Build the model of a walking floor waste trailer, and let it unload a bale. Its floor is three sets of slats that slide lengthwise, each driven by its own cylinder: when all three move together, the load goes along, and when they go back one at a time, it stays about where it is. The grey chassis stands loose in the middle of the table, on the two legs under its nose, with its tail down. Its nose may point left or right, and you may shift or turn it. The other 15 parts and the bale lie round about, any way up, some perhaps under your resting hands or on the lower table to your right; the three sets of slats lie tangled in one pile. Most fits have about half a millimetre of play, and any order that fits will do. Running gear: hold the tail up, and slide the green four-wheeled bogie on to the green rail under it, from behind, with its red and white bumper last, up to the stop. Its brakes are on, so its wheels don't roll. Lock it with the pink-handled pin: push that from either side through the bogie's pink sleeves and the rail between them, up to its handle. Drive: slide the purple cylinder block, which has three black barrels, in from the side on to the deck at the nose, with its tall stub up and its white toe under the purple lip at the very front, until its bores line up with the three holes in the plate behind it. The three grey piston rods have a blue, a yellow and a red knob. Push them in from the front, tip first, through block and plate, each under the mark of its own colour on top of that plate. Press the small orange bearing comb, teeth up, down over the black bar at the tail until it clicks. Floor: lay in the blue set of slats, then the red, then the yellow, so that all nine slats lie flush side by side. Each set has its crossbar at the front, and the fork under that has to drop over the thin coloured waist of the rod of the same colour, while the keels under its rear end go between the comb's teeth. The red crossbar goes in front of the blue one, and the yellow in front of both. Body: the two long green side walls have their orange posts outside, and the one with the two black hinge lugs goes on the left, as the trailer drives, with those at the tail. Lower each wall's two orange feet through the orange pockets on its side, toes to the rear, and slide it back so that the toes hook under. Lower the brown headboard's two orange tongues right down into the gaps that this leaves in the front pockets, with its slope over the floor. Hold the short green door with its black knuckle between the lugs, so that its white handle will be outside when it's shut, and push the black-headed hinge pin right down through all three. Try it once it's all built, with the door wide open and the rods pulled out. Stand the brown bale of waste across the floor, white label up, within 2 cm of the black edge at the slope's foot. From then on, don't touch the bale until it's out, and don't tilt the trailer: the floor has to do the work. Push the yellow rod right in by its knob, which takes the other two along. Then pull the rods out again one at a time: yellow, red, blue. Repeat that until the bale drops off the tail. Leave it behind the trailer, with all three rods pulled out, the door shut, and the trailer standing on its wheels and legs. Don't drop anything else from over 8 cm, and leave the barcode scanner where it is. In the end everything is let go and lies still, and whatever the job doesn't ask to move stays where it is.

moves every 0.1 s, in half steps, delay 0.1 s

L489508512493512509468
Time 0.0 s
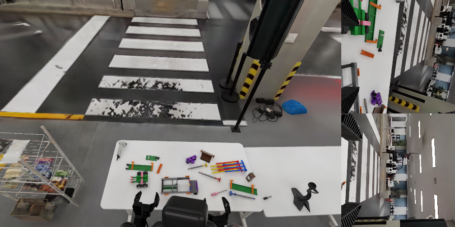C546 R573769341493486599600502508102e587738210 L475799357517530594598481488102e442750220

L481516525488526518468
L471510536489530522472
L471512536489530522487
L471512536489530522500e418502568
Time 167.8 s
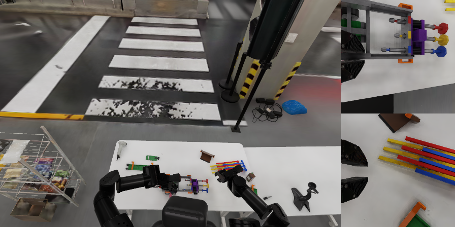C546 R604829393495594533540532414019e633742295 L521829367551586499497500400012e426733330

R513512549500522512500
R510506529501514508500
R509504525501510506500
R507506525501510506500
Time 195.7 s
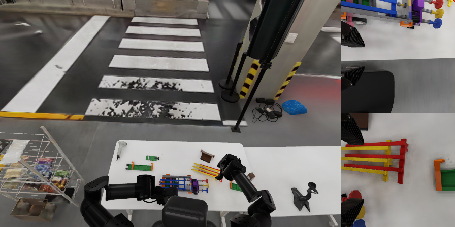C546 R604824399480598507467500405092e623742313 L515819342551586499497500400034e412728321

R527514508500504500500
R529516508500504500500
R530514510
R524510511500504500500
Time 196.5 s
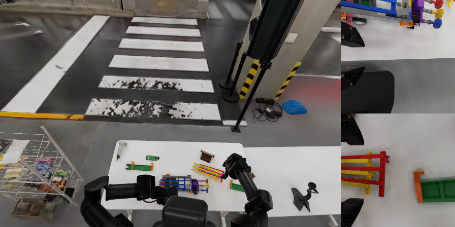C546 R615828402481598507463500407092e620742316 L515819342551586499497500400034e412728321

R511508505500502500500
R511506505
R505504503
hold
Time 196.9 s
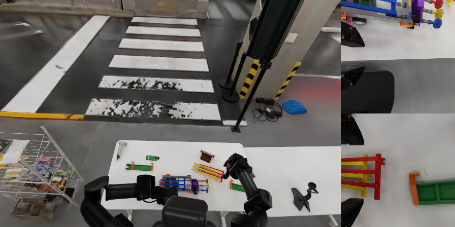C546 R617829403481598507462500407092e619742317 L515819342551586499497500400034e412728321

hold
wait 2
R490518503497502490500
R484532504494504485500
R476534503494504485500
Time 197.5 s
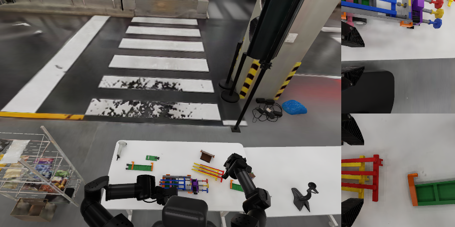C546 R616831403485599506461500408092e617743318 L515819342551586499497500400034e412728321

R492526501497502490500
R496522503
R502520500
R500512500
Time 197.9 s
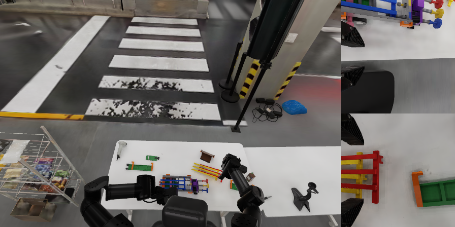C546 R614837404490599505460500408092e612744322 L515819342551586499497500400034e412728321

R500510500
R500512502
R500514500
R500514500
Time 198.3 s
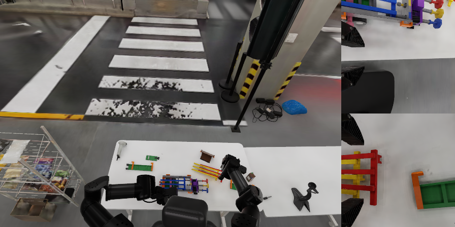C546 R614839404491599505460500408092e610744323 L515819342551586499497500400034e412728321

R500510500
R500504500
hold
hold
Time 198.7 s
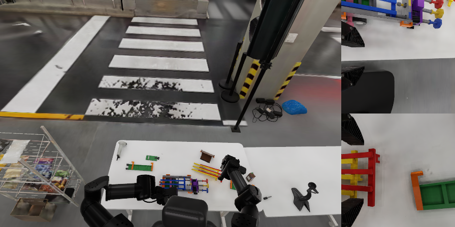C546 R614840404491599504460500408092e609744323 L515819342551586499497500400034e412728321

hold
hold
R500500500500500498460
R500500500500500498460
R498500500500500500460
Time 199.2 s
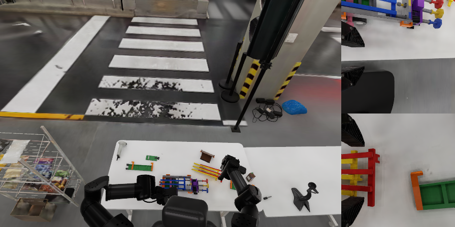C546 R614841404491600504460500408079e609744323 L515819342551586499497500400034e412728321

R500500500500500500460
R500500500500500500460
R500500500500502500460
R500500500500502500460
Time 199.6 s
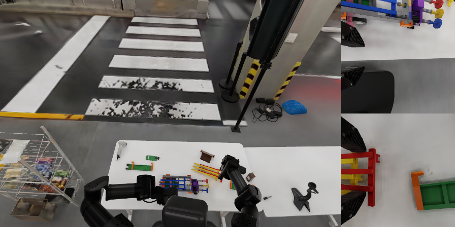C546 R614841404491600504460500408069e609744323 L515819342551586499497500400034e412728321

hold
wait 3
R500482500
R500466500
R504454501
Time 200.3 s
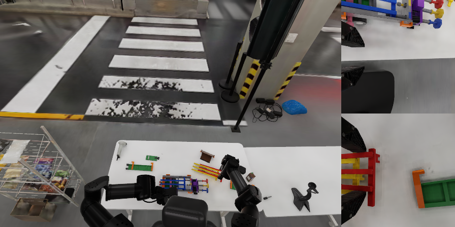C546 R613839404491600504459500409069e610744323 L515819342551586499497500400034e412728321

R504456501
R502474502
R504490499
R504498497
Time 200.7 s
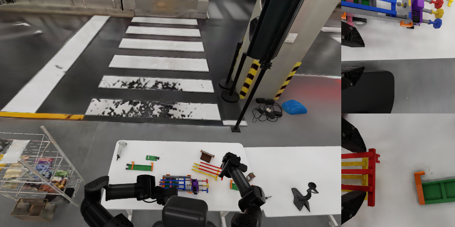C546 R613832404491599505460501409069e613743321 L515819342551586499497500400034e412728321

R506500497
R504500499
R504500499
R504498499
hold
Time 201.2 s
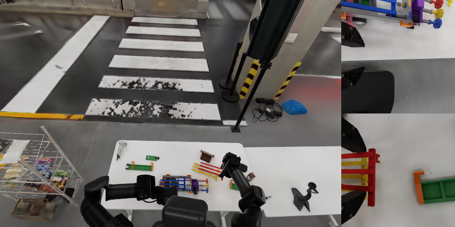C546 R613832404491600504459500409070e613743321 L515819342551586499497500400034e412728321

hold
hold
hold
R471470492500494502490
R439440482501490504490
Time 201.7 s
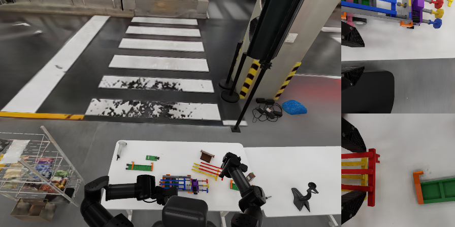C546 R613831404491600504460500408070e614743320 L515819342551586499497500400034e412728321

R414434479503486506490
R410440476503486506490
R418456477501488504490
R427468480501488504490
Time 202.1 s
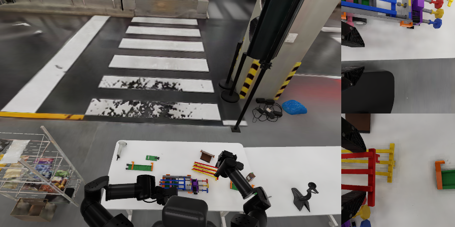C546 R598818400487599504467500406070e619743316 L515819342551586499497500400034e412728321

R435478479501490504490e510486503
R433482479501490504490e509484507
R435482481502488502490
R431484481503488504490
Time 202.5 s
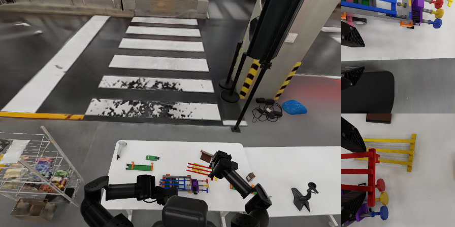C546 R585813396485599504473500404070e620742317 L515819342551586499497500400034e412728321

R426486478501490504490
R424490476499490504490
R424488478501488504490e490494515
R429488481501488504490e492490517
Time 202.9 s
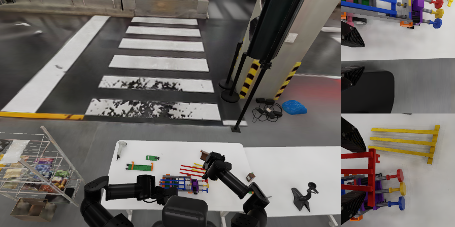C546 R571810392482598503480499402070e617743318 L515819342551586499497500400034e412728321

R431488479501488504490
R429490479501490504490
R426502478501490504490
R427514480503488504490
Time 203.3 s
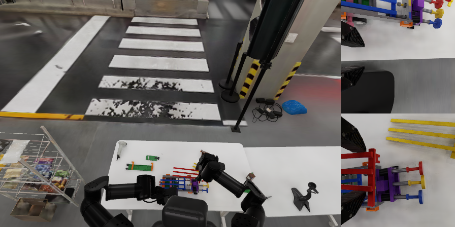C546 R557808388479598502487500401070e614743321 L515819342551586499497500400034e412728321

R431520479501488504490
R438530478499490504490
R449534483501494504490
R459536483500494502490
